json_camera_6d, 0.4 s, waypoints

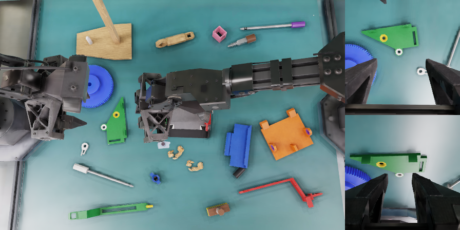R -77 6 731, -39 26 89, 11 97 -23, 26. L -183 -12 611, 42 25 87, -3 96 -26, 51. Camera 792, -5 -22 -97
{"right": {"position": [-0.077, 0.006, 0.731], "rotation": [0.916, -0.008, 0.401, 0.110, 0.966, -0.232], "gripper": 0.026}, "left": {"position": [-0.183, -0.012, 0.611], "rotation": [0.907, -0.087, -0.412, -0.028, 0.964, -0.264], "gripper": 0.051}}

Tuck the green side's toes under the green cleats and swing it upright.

{"right": {"position": [-0.093, 0.024, 0.743], "rotation": [0.896, -0.009, 0.445, 0.125, 0.965, -0.232], "gripper": 0.026}, "left": {"position": [-0.208, -0.024, 0.603], "rotation": [0.919, -0.090, -0.383, -0.004, 0.971, -0.239], "gripper": 0.050}}
